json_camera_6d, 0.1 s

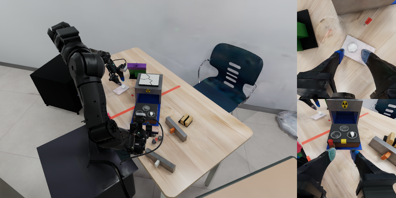R -29 122 955, 9 -36 93, 100 6 -8, 35. L -180 -111 1257, 46 73 51, -28 66 -69, 41. Camera 825, 0 -73 -68
{"right": {"position": [-0.029, 0.122, 0.955], "rotation": [0.030, -0.931, -0.365, 0.995, 0.062, -0.076], "gripper": 0.035}, "left": {"position": [-0.180, -0.111, 1.257], "rotation": [0.843, -0.174, -0.509, -0.282, 0.664, -0.693], "gripper": 0.041}}

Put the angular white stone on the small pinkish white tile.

{"right": {"position": [-0.029, 0.122, 0.955], "rotation": [0.030, -0.931, -0.364, 0.995, 0.061, -0.075], "gripper": 0.036}, "left": {"position": [-0.171, -0.107, 1.209], "rotation": [0.803, -0.173, -0.570, -0.326, 0.673, -0.664], "gripper": 0.041}}
